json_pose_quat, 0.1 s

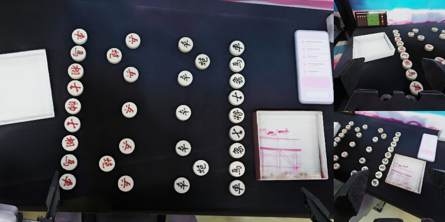R 164 -271 184, 73 34 -59, 38 -92 -5, 82. L 164 147 92, 95 -12 -29, -13 -99 -1, 82. Camera 142 9 701, 20 -10 -97, 4 -99 11
{"right": {"position": [0.164, -0.271, 0.184], "rotation": [0.112, -0.877, -0.163, -0.438], "gripper": 0.082}, "left": {"position": [0.164, 0.147, 0.092], "rotation": [0.033, 0.801, -0.054, 0.595], "gripper": 0.082}}

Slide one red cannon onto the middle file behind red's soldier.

{"right": {"position": [0.165, -0.265, 0.181], "rotation": [0.116, -0.877, -0.174, -0.433]}}
